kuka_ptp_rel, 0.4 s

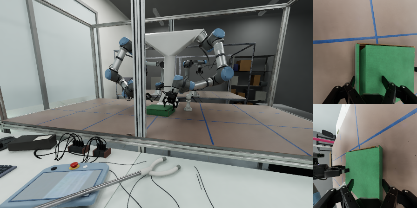R joints 33 -68 80 -13 113 -264, 432 -121 69, 13 70 -71, -12 -70 -71, 88. L joints -35 -130 -78 -119 -122 -63, 464 72 45, -5 -29 -96, -17 -94 29, 87. Camera 1688 256 341, -95 -23 -20, -24 97 0

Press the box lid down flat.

R: GRIP(87.8)
L: PTP_REL {A1 0.13, A2 -0.07, A3 0.59, A4 -0.56, A5 0.11, A6 -0.08}
